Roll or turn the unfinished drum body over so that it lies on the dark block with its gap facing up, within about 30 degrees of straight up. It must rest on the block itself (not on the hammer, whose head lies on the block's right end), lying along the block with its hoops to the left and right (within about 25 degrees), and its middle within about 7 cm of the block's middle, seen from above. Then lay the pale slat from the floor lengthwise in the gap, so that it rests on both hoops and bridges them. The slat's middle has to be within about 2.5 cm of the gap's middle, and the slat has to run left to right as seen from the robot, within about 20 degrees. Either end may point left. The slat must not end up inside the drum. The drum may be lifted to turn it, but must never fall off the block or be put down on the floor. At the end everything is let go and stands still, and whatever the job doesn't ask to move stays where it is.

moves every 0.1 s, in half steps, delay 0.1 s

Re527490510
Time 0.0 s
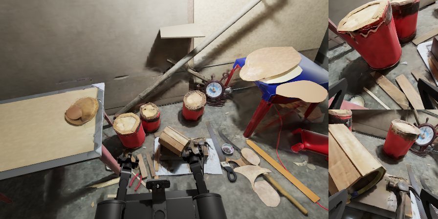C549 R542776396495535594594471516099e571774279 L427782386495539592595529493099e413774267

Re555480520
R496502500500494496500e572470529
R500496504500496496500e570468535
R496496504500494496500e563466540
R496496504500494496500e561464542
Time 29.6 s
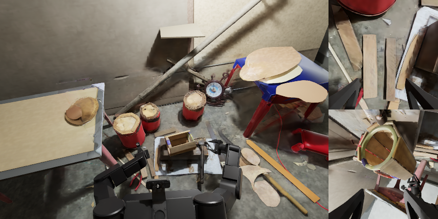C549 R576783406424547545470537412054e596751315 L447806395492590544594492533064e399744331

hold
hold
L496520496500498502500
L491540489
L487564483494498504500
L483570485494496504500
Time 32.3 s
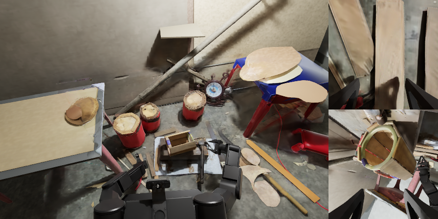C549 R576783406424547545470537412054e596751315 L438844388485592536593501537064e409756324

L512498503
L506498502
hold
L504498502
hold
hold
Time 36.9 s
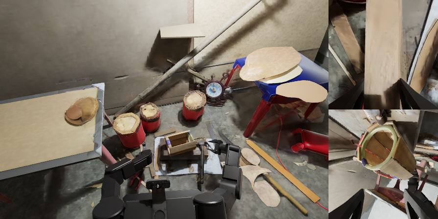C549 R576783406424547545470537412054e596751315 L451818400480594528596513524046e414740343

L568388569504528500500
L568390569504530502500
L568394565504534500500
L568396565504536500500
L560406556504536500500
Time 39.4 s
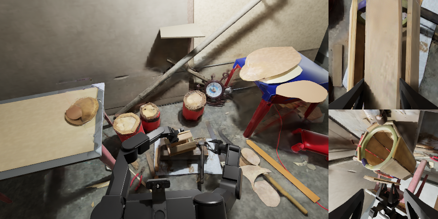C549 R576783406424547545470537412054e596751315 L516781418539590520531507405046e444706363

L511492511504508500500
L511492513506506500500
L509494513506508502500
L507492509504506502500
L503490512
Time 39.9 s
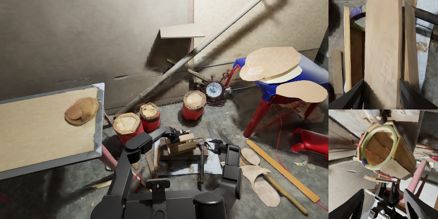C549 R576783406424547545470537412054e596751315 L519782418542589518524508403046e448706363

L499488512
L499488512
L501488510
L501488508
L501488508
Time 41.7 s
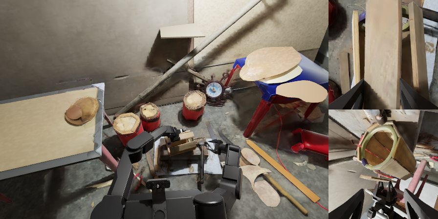C549 R576783406424547545470537412054e596751315 L519782422541589523523514404046e451705363

L499530490
L497530492498498502500
L499528492
L501528492500500500500
L501528490
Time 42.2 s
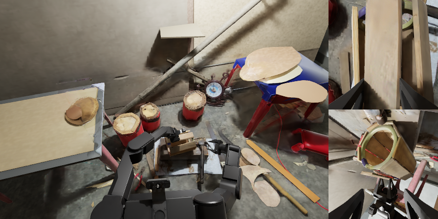C549 R576783406424547545470537412054e596751315 L519784422540588524523515404046e452706363

L499530490
L497534490498500500500
L500500500500500500500
L500500500
hold
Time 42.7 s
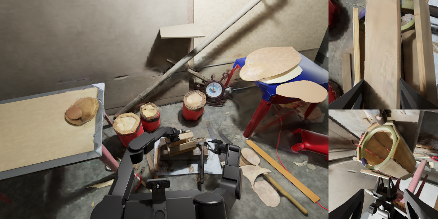C549 R576783406424547545470537412054e596751315 L519785423541588525523517404046e453706362

L500504500
L500504498500500498517
L500504496500500498517
L498506494498500500512
L496506496
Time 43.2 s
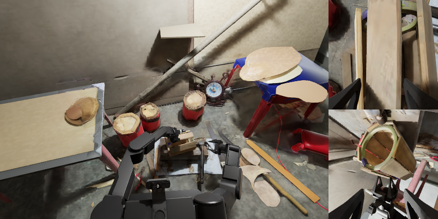C549 R576783406424547545470537412054e596751315 L519785424541587526523517404061e453706362

L498506496
L498506496
L498504498
L494482498
L490460495
L477428490
L466398492
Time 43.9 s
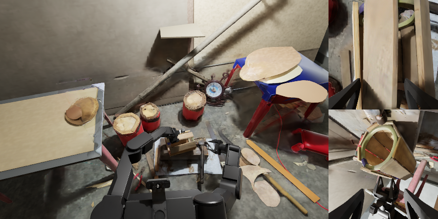C549 R576783406424547545470537412054e596751315 L516782422539589524524516404061e448705363

L467418486502504494500
L477454484502504496500
L487480481
L493484482
L493484487
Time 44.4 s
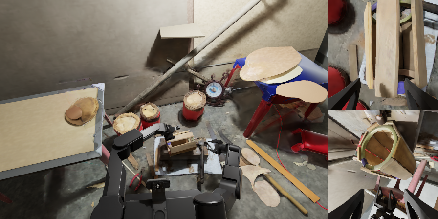C549 R576783406424547545470537412054e596751315 L508770420539588525523517404061e433698364

L486482497
L490480499
L492478499
L492478499
L492480499
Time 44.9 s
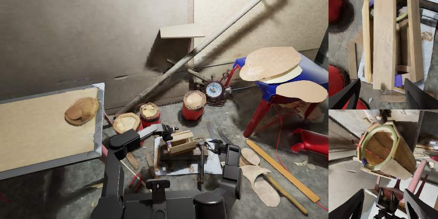C549 R576783406424547545470537412054e596751315 L504769418539589525523517404061e429697364

L498482502
L502484502
L506486502
L506486502
L504486502
L504486502
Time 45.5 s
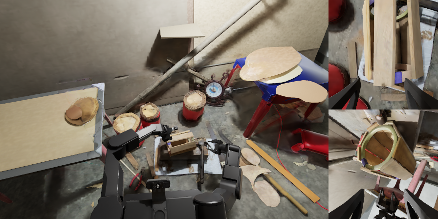C549 R576783406424547545470537412054e596751315 L503769418539588525523517404061e427697363

L502490502
L500496502
hold
hold
hold
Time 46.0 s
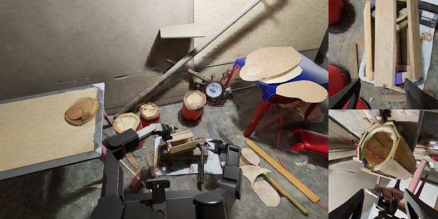C549 R576783406424547545470537412054e596751315 L504767418540588525523517404061e427697363

hold
hold
hold
hold
hold
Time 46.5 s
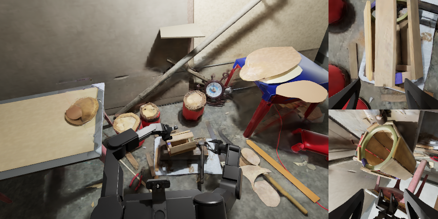C549 R576783406424547545470537412054e596751315 L504767418540588525523517404061e427697363

hold
hold
hold
hold
hold
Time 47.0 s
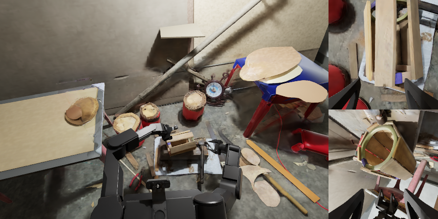C549 R576783406424547545470537412054e596751315 L504767419540588525523517404061e427697363

done
